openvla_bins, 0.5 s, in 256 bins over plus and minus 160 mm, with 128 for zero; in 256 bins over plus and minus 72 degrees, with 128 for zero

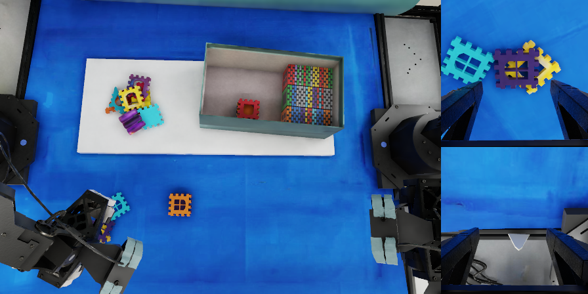R 324 141 531, -4 19 98, 2 -98 19, 58. L -240 164 560, -3 21 98, -43 88 -20, 57. Camera 655, 6 -19 -98

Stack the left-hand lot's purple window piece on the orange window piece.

128 128 128 128 128 128 240 128 128 129 128 128 128 239
